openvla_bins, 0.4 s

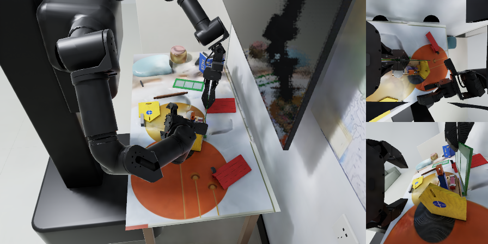R -81 -11 1266, -30 -13 94, -24 97 6, 104. L 110 -75 1276, -14 96 24, -99 -16 5, 3. Camera 1032, 0 -70 -71

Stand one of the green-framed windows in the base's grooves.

128 128 128 128 128 128 245 127 145 142 131 138 128 0
